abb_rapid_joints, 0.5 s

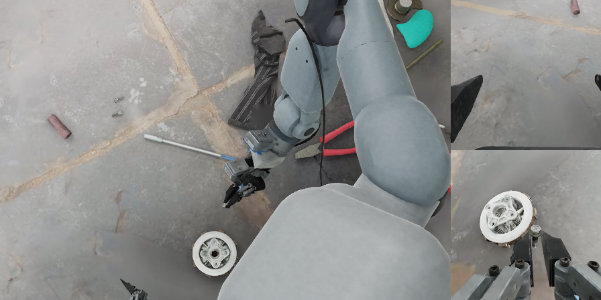R joints 8 47 -127 94 69 31 -3, 219 -118 116, 8 73 -68, 90 -35 -27, 11. L joints 113 -75 -30 -122 -10 15 1, 304 211 234, 81 -12 -58, -14 -99 1, 101. Camera 109 41 1453, 14 -19 -97, -81 -59 0
T_ROB_R: MoveAbsJ [7.6,47.1,-127.1,93.8,69.1,30.9,-2.8], vmax, fine, tool0;
T_ROB_R: g_MoveTo 11.1;
T_ROB_L: MoveAbsJ [113.5,-75.4,-30.3,-122.3,-10.0,15.3,0.6], vmax, fine, tool0;
T_ROB_L: g_MoveTo 101.4;

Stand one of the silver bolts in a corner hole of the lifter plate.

T_ROB_R: MoveAbsJ [-7.2,49.3,-114.6,88.7,47.1,35.9,10.5], vmax, fine, tool0;
T_ROB_R: g_MoveTo 0.0;
